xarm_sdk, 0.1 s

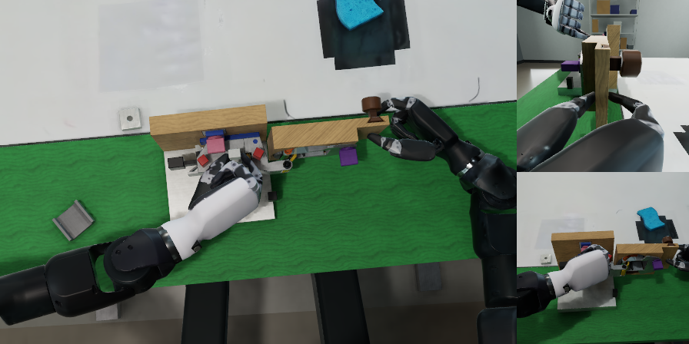R 514 -166 86, -6 100 0, 100 6 1, 13, tips 6 99 171, 8 132 184, -6 94 121, -25 98 124, -43 98 120. L 469 47 143, 87 -2 -49, -1 -100 2, 16, tips 5 118 162, 5 161 167, 14 113 108, 34 116 106, 51 119 104. Camera 306 23 1218, 13 -1 -99, -5 -100 0
right.set_servo_cartesian([513.9, -166.3, 85.7, 81.3, -89.5, -167.7])
right.set_gripper_position(121)
right.move_thumb(6.4, 98.9, 170.9)
right.move_index(8.5, 132.4, 184.2)
right.move_middle(-6.4, 94.3, 120.6)
right.move_ring(-24.6, 97.7, 123.8)
right.move_little(-42.9, 98.4, 120.0)
left.set_servo_cartesian([468.7, 47.0, 142.7, 177.5, -60.6, 1.6])
left.set_gripper_position(149)
left.move_thumb(4.6, 118.3, 162.2)
left.move_index(5.2, 160.5, 167.0)
left.move_middle(13.9, 112.7, 108.3)
left.move_ring(34.5, 115.7, 106.2)
left.move_little(51.2, 119.4, 104.3)

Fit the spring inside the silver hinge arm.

right.set_servo_cartesian([514.0, -166.3, 85.7, 82.9, -89.5, -169.2])
right.set_gripper_position(0)
right.move_thumb(6.5, 99.1, 170.8)
right.move_index(8.5, 131.8, 183.9)
right.move_little(-42.9, 98.4, 119.9)
left.set_servo_cartesian([469.5, 47.7, 135.7, 177.4, -60.5, 1.3])
left.set_gripper_position(0)
left.move_thumb(4.6, 118.2, 162.2)
left.move_index(5.2, 160.3, 167.0)
